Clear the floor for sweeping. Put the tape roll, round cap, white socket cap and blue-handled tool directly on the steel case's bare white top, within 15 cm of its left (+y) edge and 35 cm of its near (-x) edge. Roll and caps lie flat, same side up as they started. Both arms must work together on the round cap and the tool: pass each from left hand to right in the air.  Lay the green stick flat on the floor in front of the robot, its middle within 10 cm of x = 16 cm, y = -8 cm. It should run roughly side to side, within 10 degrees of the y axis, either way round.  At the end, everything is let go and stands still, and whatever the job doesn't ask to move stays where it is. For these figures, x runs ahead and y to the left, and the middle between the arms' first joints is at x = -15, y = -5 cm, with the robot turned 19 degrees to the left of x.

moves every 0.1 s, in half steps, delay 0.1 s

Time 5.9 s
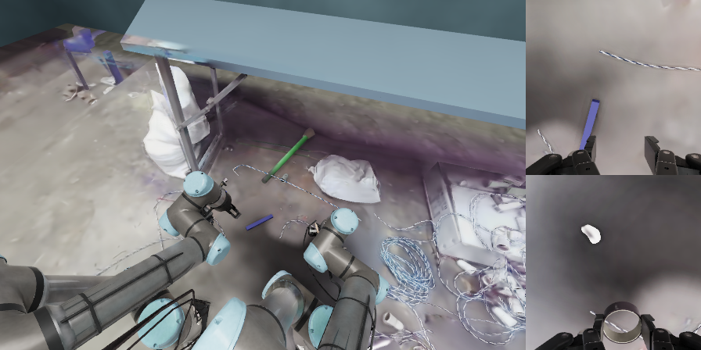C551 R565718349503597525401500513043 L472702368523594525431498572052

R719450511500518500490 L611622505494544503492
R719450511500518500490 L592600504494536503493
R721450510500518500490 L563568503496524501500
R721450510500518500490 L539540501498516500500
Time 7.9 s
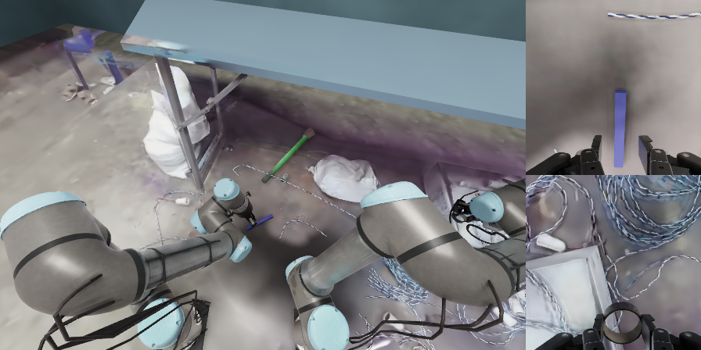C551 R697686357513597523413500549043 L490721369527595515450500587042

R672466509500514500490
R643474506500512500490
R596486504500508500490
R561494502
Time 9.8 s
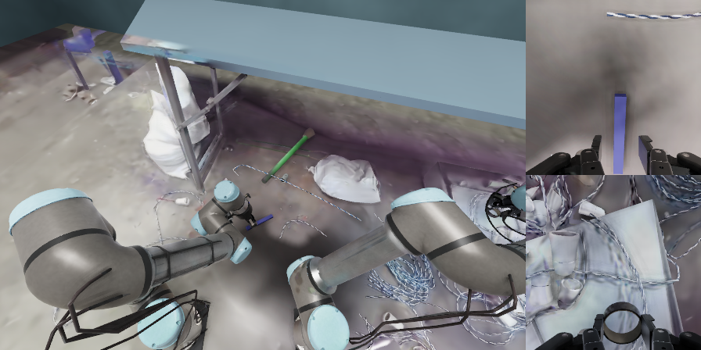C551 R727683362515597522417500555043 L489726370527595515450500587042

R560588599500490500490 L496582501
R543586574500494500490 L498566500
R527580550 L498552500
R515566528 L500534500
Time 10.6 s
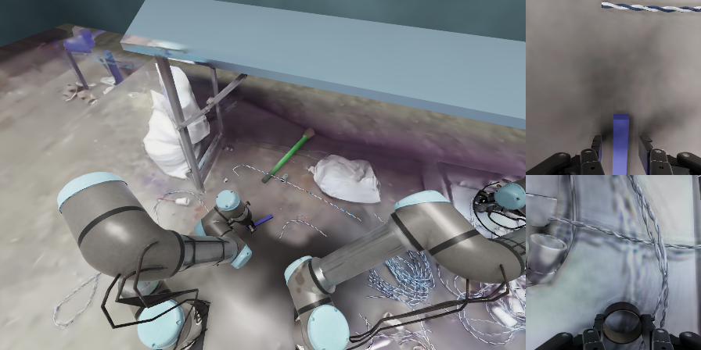C551 R736700375514596522414500552043 L489739370526595515450500587042

R496510503498500502517
R498504502500500500514
hold
hold
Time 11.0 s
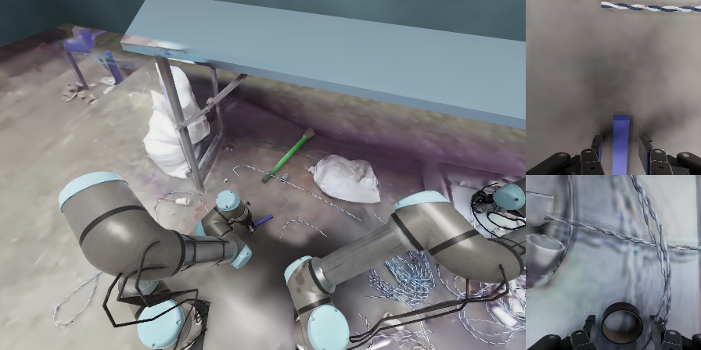C551 R736701375513597522414500552060 L489739370527595515450500587042

hold
hold
hold
hold
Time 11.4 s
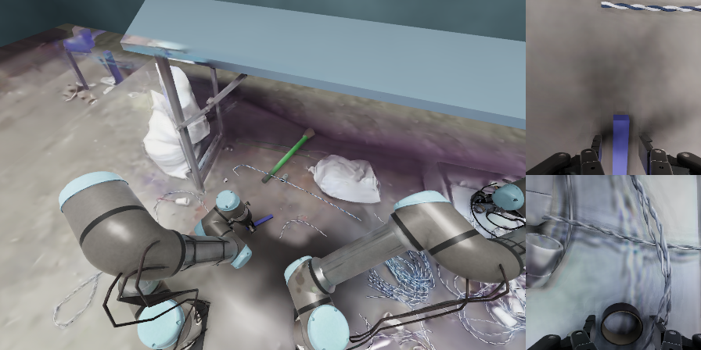C551 R736702375513597522414500552060 L489739370527595515450500587042

R500496500
R500494500
hold
hold
hold
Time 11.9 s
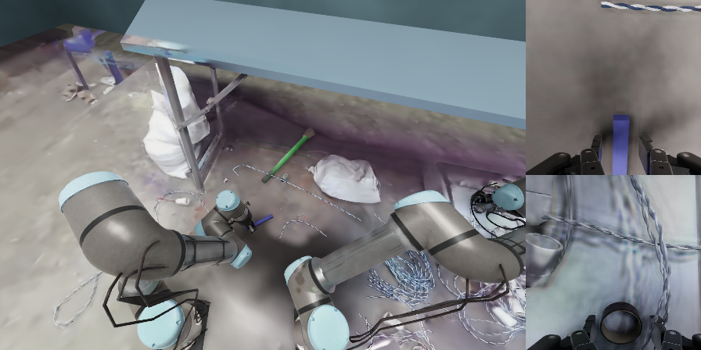C551 R736701375514597522414500552060 L489739370527595515450500587042

hold
hold
R499474496 L500500500500500500460
R497446494 L500500500500500500460
R466410494500490500494 L500498500500500500460
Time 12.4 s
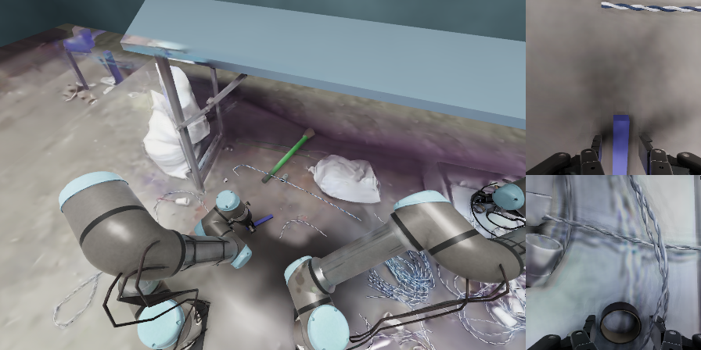C551 R735700375513597522414500552060 L489739370527595515450500587042

R436384493502482500494
R382400498504464499485 L500496500500500500470
R338426504506450499485 L500494500500500500484
R303456512506440499487 L504470501502502500485
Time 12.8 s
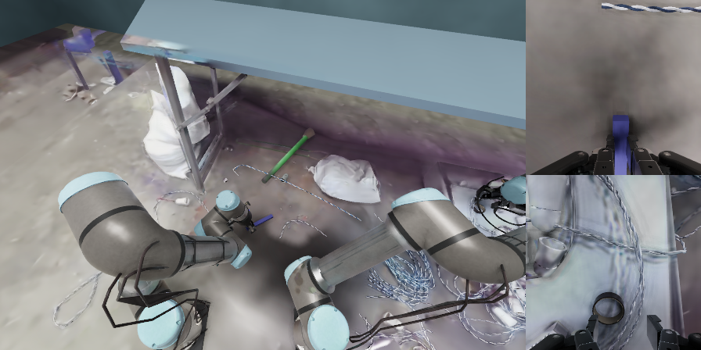C551 R729688374512596524411500545054 L488739370526595515450500587016

R283474515508434501488 L506448501502502500485
R274486517508432501500 L534416510502512500490
R268492518509430503500 L562394520500522500490
R266494518509428503500 L605392532500538500490
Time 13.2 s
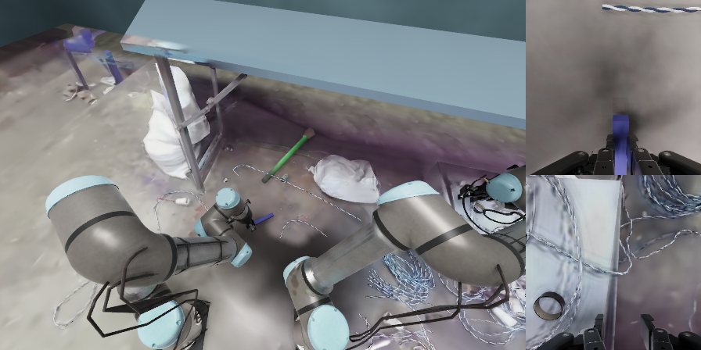C551 R704684376505596529402499520042 L490734370527595515452500587016

R266494518509428503500 L639398543500550500490
R266496518509428503500 L663406551500560500490
R266496518509428503500 L678414554500566500490
R266496518509428503500 L685420557500568500490
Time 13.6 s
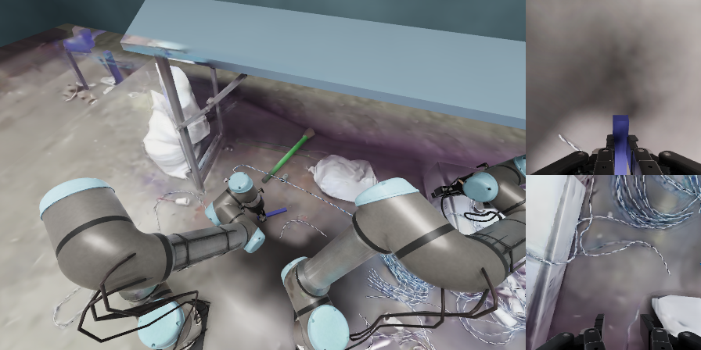C551 R676682379495594532400498490041 L505721375529595510469500595016

R265496516509428503500 L689422559500570500490
R265496516509428503500 L689422559500570500490
R265496516509428503500 L689424559500570500490
R265496516509428505500 L689424559500570500490
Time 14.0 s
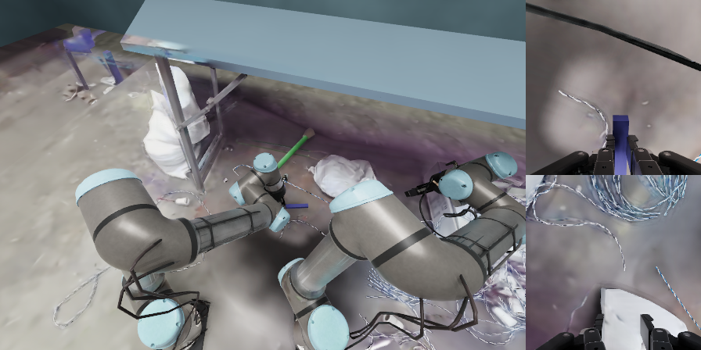C551 R648681381484593532408498461041 L527711382530595501497500600016

R265496516509428505500 L689424559500568500490
R273496515509430505500 L688424557500568500490
R279496514509432503500 L688426557498568500490
R313496510507444503500 L682430554498566500490
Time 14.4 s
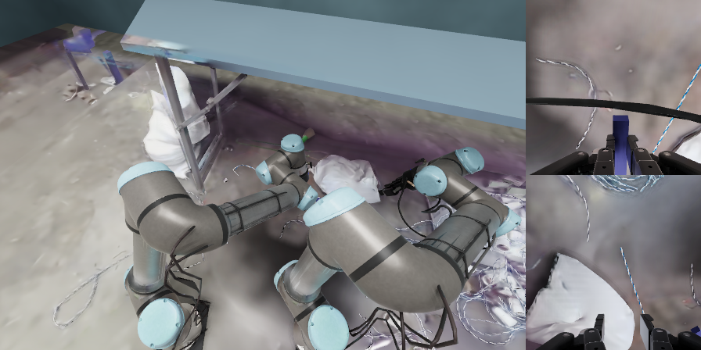C551 R620681383473592529424498436041 L550702390529595492526500597016

R345498509507452503500 L673432551498564500490
R395500504504468501500 L646444544500554500490
R435502501502480502500 L618454534500544498490
R464502500500490500500 L579472523500530498490
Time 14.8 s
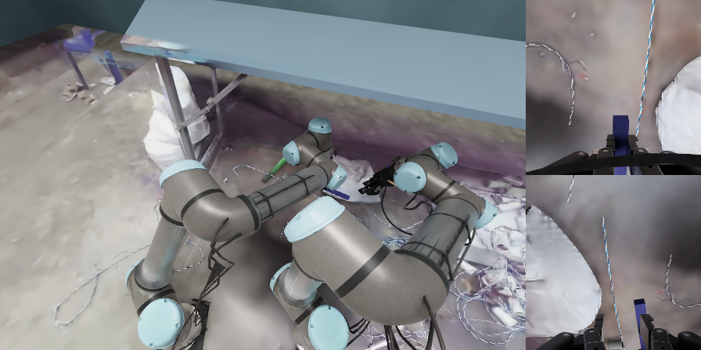C551 R601680384467591526438500421041 L570693396526595485550500587016

R482502499 L549484514500520500490
R490502500 L528494507500510500490
R496504499 L515498504
R498504500 L508502501
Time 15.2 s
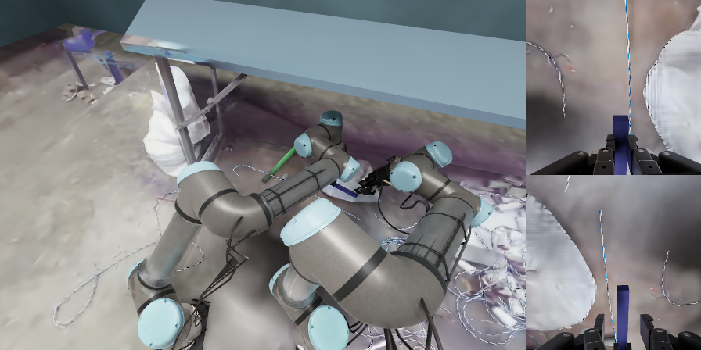C551 R598680384466591525441500419041 L578690398525595482558500581016

L504502499
L502504500
hold
hold
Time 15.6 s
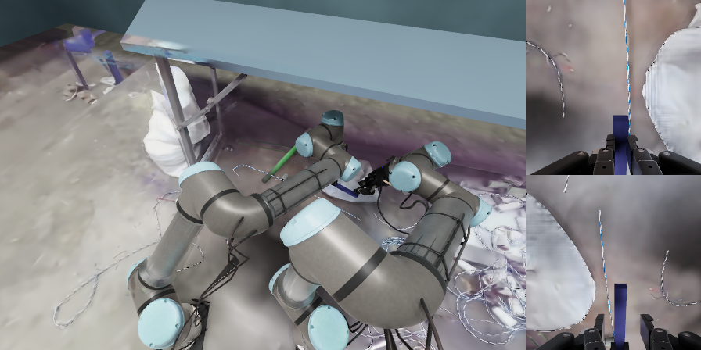C551 R597680384466591525441500419041 L578690398525595482559500581016

hold
hold
hold
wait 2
R491518506
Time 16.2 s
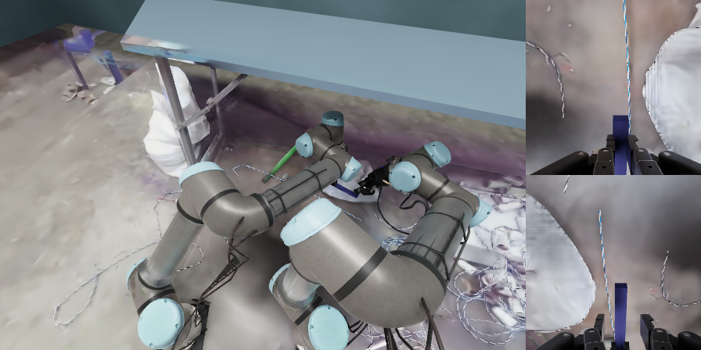C551 R597680384466591525441500419041 L579691398525595482559500581016

R482536513500498500500
R482550513
R484558511
R489554508
R492548503
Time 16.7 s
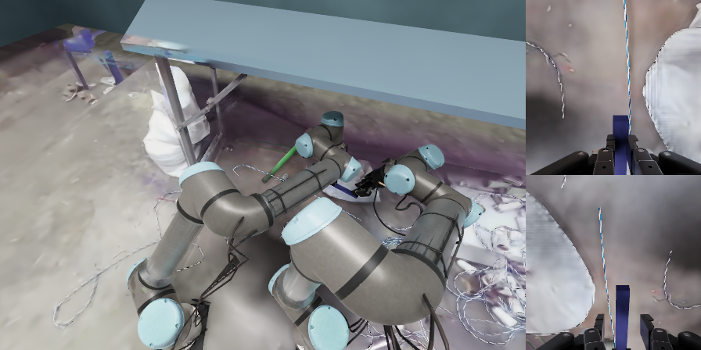C551 R596685386466591524441500419041 L578691398525595482559500581016

R494534503500500502491
R496522501500500502491
R496512501500500502491
R496506501
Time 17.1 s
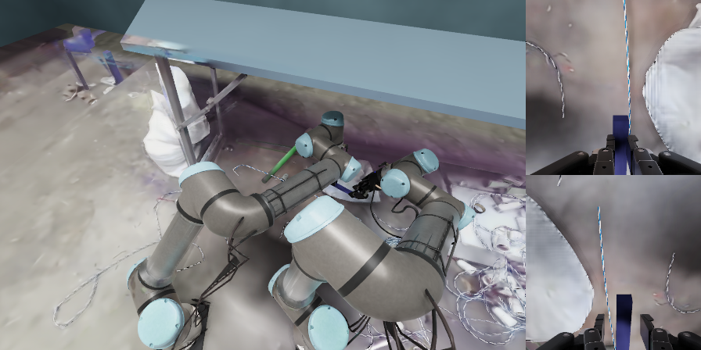C551 R595690386466591524442500419037 L578691398525595482559500581016

hold
hold
hold
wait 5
R500500500500500498467
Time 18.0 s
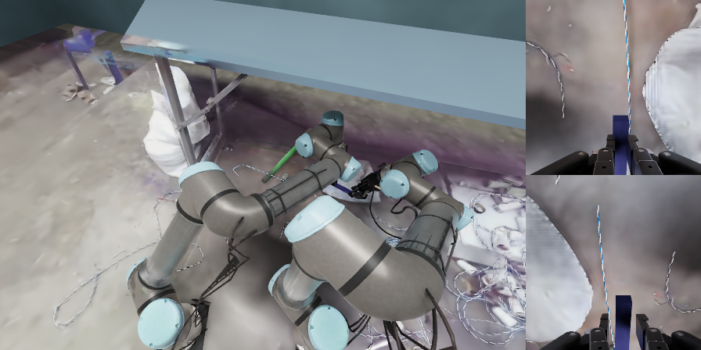C551 R595690386465590524442499419032 L578691398525595482559500581016

R500500500500500498467
R502500500500500498467
hold
R502498500500500500482
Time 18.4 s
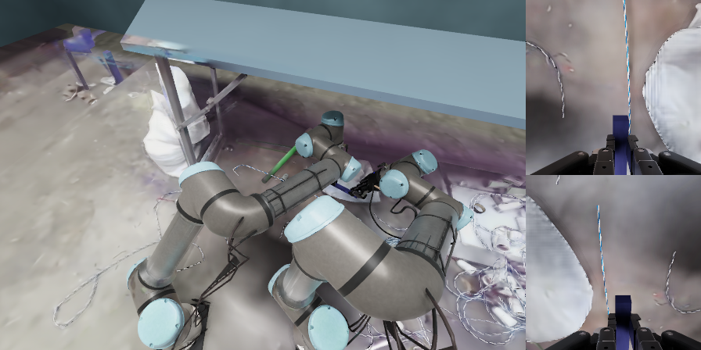C551 R595691386466591524442500419017 L578691398525595482559500581016

R502498500500500500484
R502498500500500500484
R500498500500500500484 L500500500500500500527
L500500500500500500527
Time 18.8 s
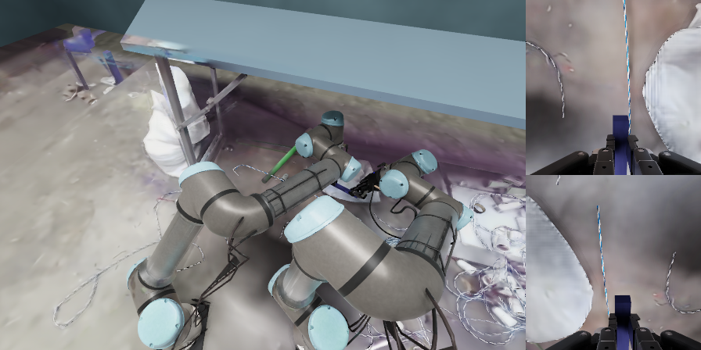C551 R595691386466591524442500419016 L578691398525595482559500581016

L500500500500500500527
L500500500500500500527
L487480508500500500520
L472458517500498500506
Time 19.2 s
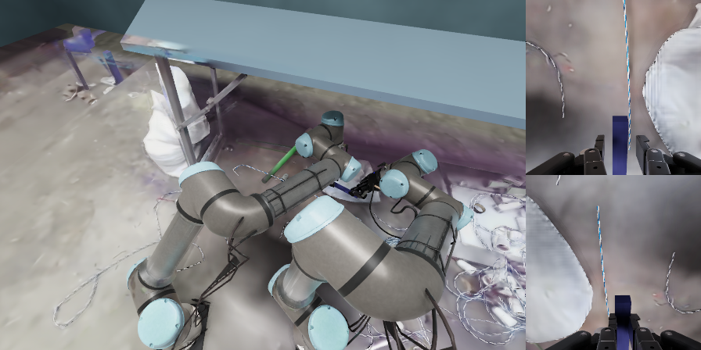C551 R595690386466591524442499419016 L578691398525595482559500581040

R524502484 L431452534499482496500
R547504469 L392450547498466490500
R595506453500510500490 L355480554498444486500
R634506442500518500490 L327510558497426482500
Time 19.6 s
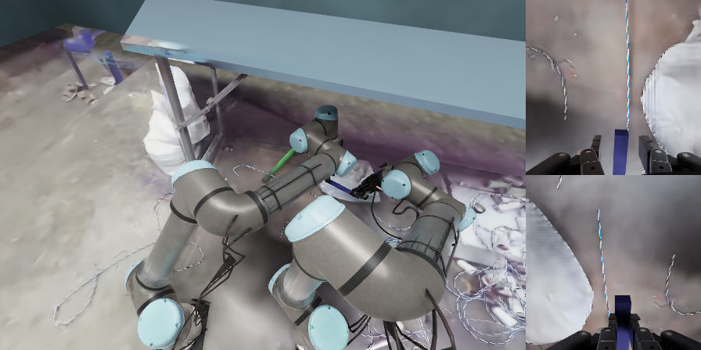C551 R597690385466591524442500419016 L572686402527595483553500585043

R674506449500536500490 L311534557499414480500
R700502461500552500490 L303550557498408478500
R717498476500564500490 L298558555498404476500
R725496489500572500490 L297562556500404476500
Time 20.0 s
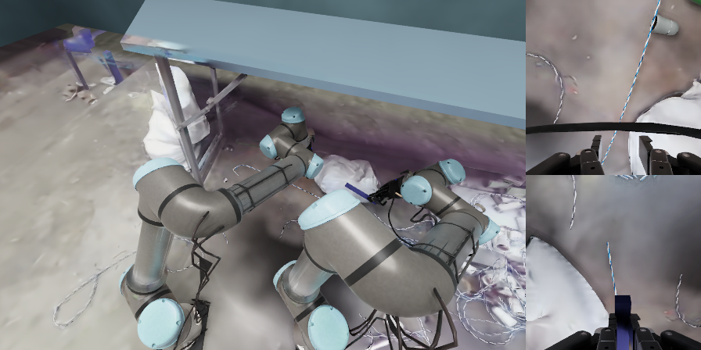C551 R616691379469591529432500427016 L550689410538592494522497597043

R730494494500578502490 L295562556500402476500
R733494498500580502490 L293564556502402477500
R733492500500580502490 L293564558504402477500
R735492500500580500490 L293564558506402479500
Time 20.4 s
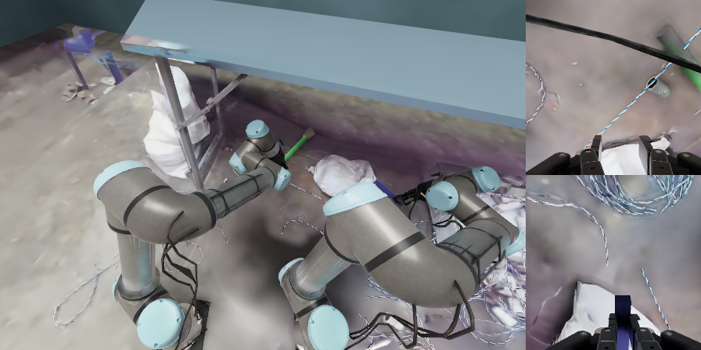C551 R644690378480591537412500452016 L526697417546588512482497598043

R736492502500580500490 L291564559510402478500
R735492500500582500490 L291564559513402480500
R735494500500582500490 L291562557515402481500
R735494500500582500490 L291562557515402483500
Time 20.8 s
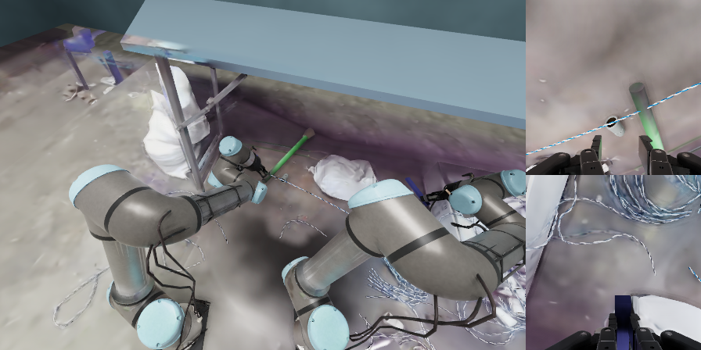C551 R672688379493591541401500484016 L501705424544583534443497582043

R727494499500580500490 L291562557517402483500
R719494500500576500490 L289564557517402483500
R687496500500564500490 L296564554518406485500
R654498500500554500490 L302562553518410485500
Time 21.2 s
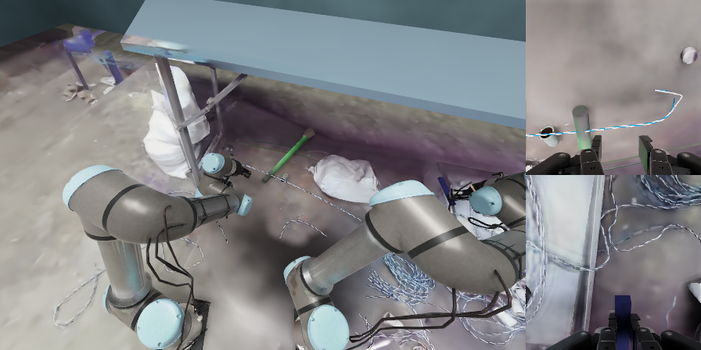C551 R700687379507591541401500517016 L476712432531577555415497553043

R606502500500536500490 L333552543514424487500
R565502499500522500490 L362544534512438490500
R535504500500512500490 L406530522507458495500
R518504499500506500490 L441520512506474497500
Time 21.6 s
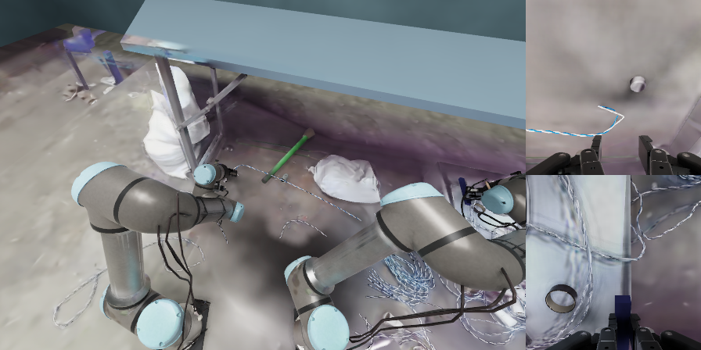C551 R714686379514591539406500534016 L455718438515572568402499522043

R508506499 L468512505502486498500
R504506499 L484508503502492500500
R502506500 L492506501
L496504501
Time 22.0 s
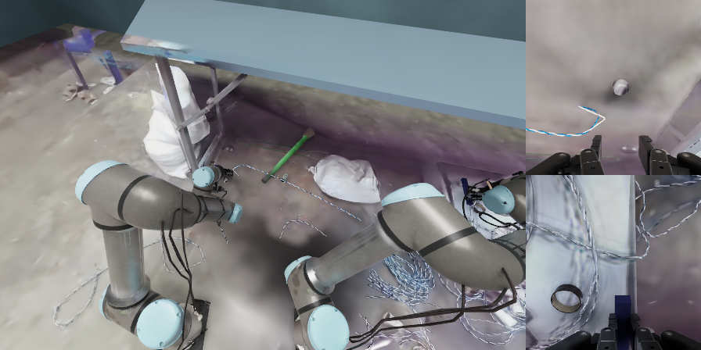C551 R716686379515591539407500536016 L450720439510571570401500514043

hold
hold
hold
hold
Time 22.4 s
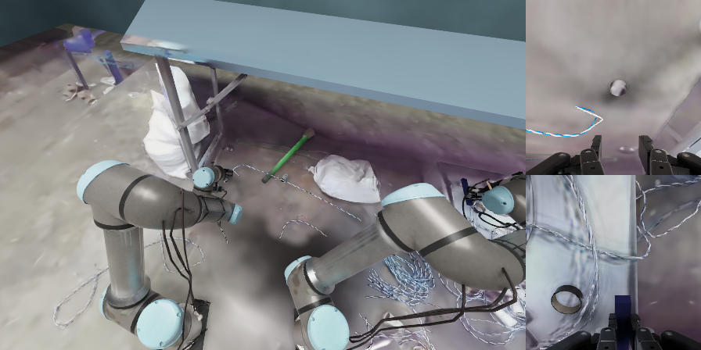C551 R716687379515591539407500536016 L449720439509571570401500513043

hold
R511514502 L502522500
R521530506 L502544502
R528552507 L502574502
R530566509 L500596502
R523566506 L500592502
R515560504 L500584500
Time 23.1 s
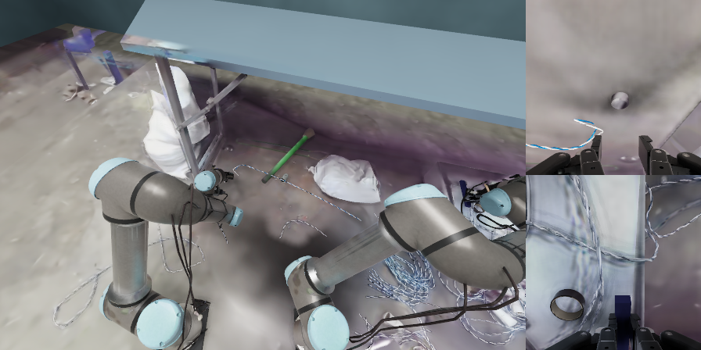C551 R719692379515591539407500536016 L449728439509571570401500513043

R508550501 L500566500
R502544500 L500552500
R502530500500500500517 L500534502
R500520500500500500517 L500520502
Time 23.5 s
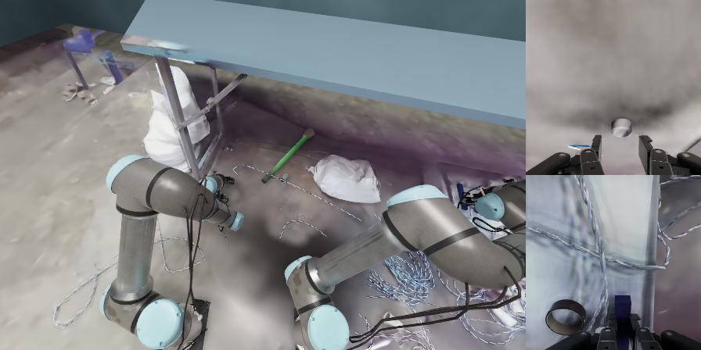C551 R720699380515591539407500536016 L449737439509571570401500513043

R500512500500500500517 L500510502
R500506500500500500517 L500504502
R500504500500500502510
hold
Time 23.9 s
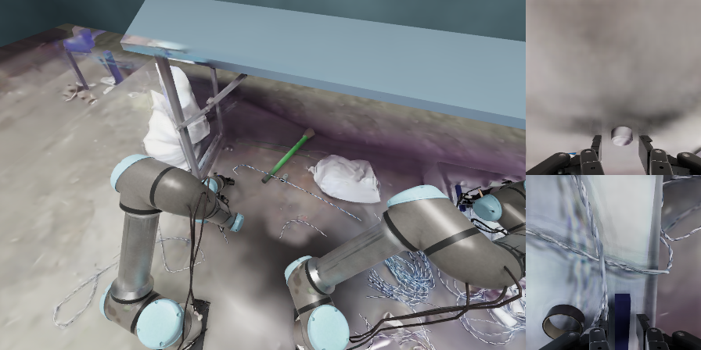C551 R720700380515591539407500536033 L449739439509571570401500513043

hold
hold
hold
hold
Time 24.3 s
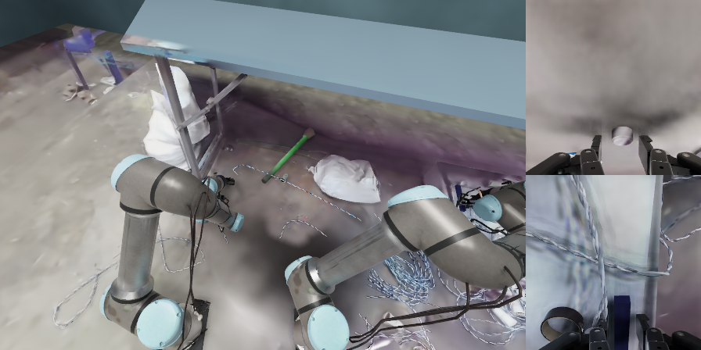C551 R720701380514591539407500536033 L450739439509571570401500513043

hold
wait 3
R499472494 L500500500500500500460
R496444490 L500500500500500500460
R465410488504496497505 L500498500500500500460
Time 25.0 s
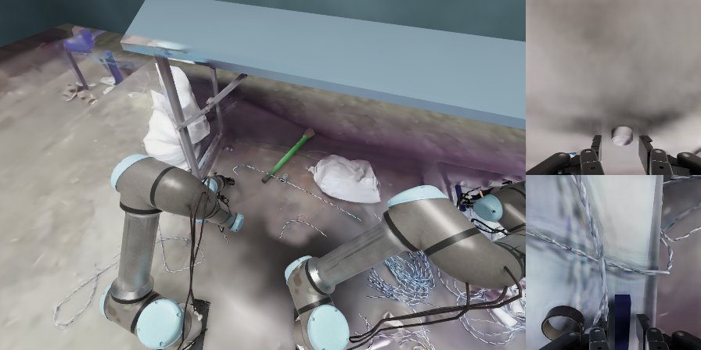C551 R720700379514591539407499536033 L449739439509571570401500513043

R435380487509492494505
R382396496517484493511 L500496500500500500469
R336424504521478494511 L500496500500500500479
R303452514528474495509 L502472500500500498479
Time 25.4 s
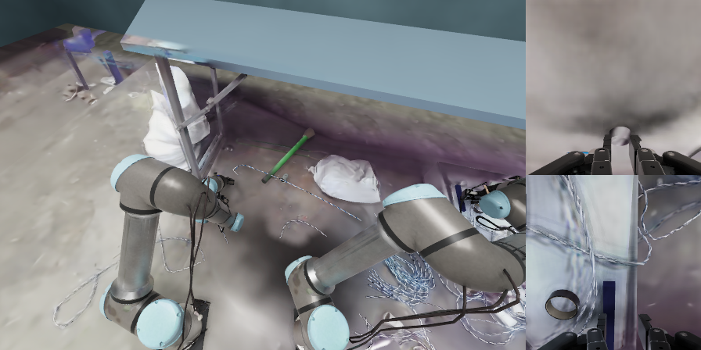C551 R713689378514589543405500533037 L449739439509571570401500513022

R284470519530470495508 L504448497498502498479
R275480523532470496500 L537420490497510496490
R269486526532468498500 L570400482495516495490
R267488526534468498500 L617402470493526493490
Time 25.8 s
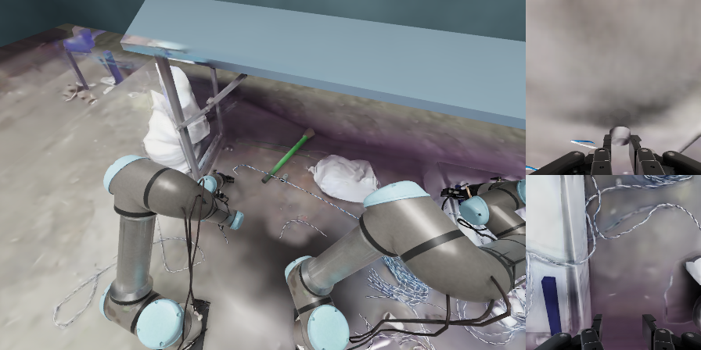C551 R689684380510583554402498521046 L451733439510571570401501514022

R265490527534468498500 L654412461490534490490
R265490527534468498500 L679422453490540488490
R263490527534468498500 L692430450490544488490
R265490527535468500500 L700434447487546486490
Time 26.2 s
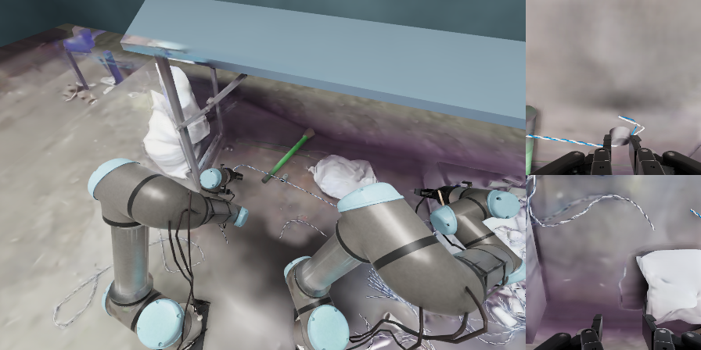C551 R661683384503575567400497508046 L467722435522573565404505526022

R265490527533466500500 L702436447487548486490
R265490527533466500500 L704436446487548486490
R265490525532466498500 L706436446487548486490
R273490523532468498500 L706436446487548486490
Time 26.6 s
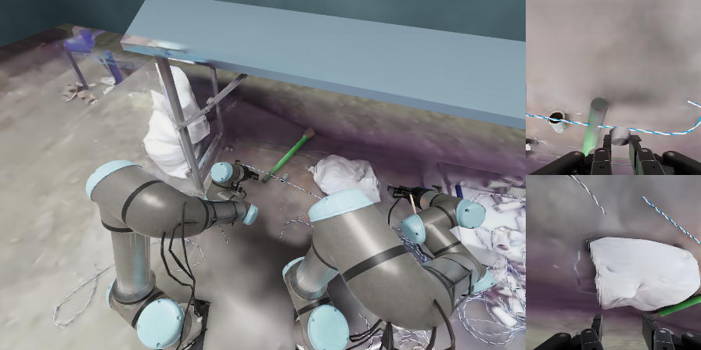C551 R633681387493565576400497493046 L491715429538574555411512544022

R279490522532470498500 L706436446487546486490
R312492518526474499500 L706436446487546486490
R344492515522480500500 L706436446489546486490
R392496511514486500500 L705436444489548486490
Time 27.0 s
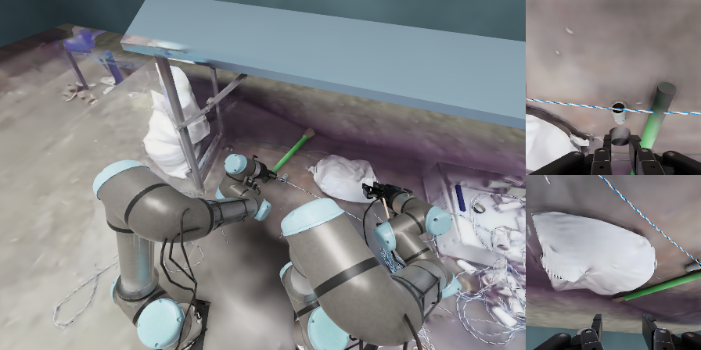C551 R608680390483554582402499481046 L516707423552574543422520560022

R432498506510492500500 L705440444488548488490
R462498503506494499500 L703440444488548488490
R480500501 L703440444488548488490
R490500500 L703440444487546486490
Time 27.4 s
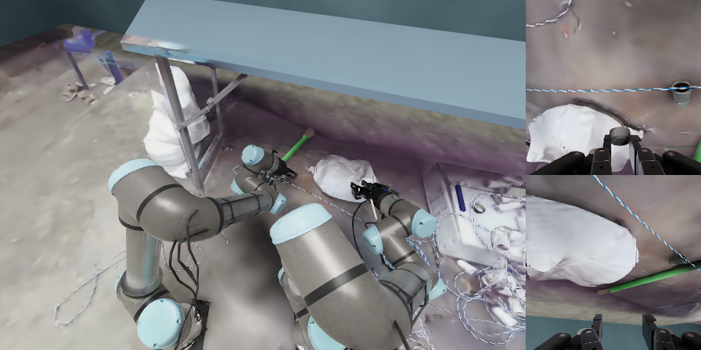C551 R598680391479550584403500476046 L541699416563572528437527573022

R494500499 L703440444487546486490
R496500499 L703440444487546486490
L703442444487548486490
L696444446488546488490
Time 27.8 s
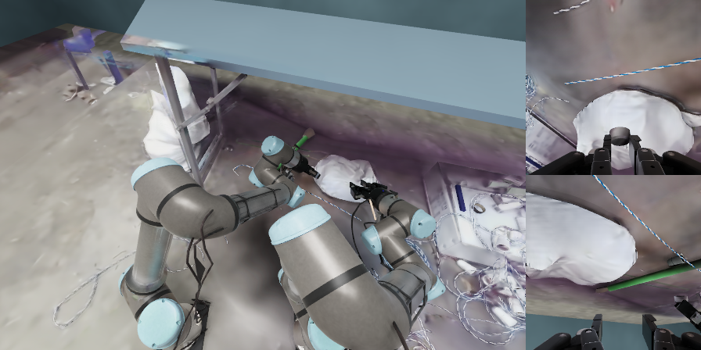C551 R597680391479550584403501475046 L565691410571569511454534582022

L688446447488544488490
L657456456490536490490
L630464463492530491490
L587478475495520495490
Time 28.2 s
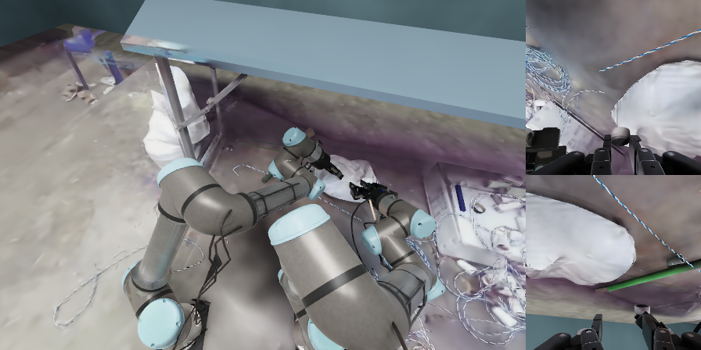C551 R596680391479550584403501475046 L587684404575566494471540587022

L554488484497512496490
L531496491498506498490
L515502495
L508504497
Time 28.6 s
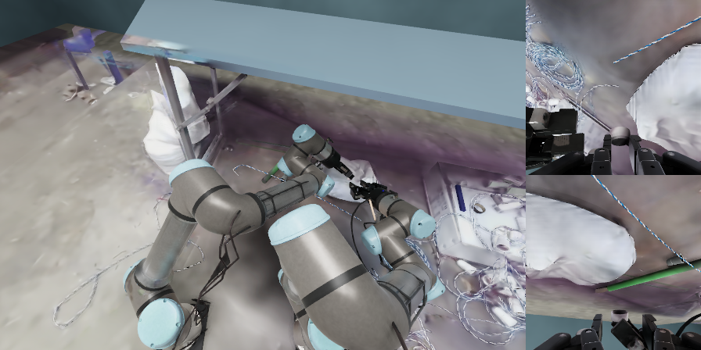C551 R596680391479550584403500475046 L595682402576564489477542588022

L504504497
L504504497
L502504500
hold
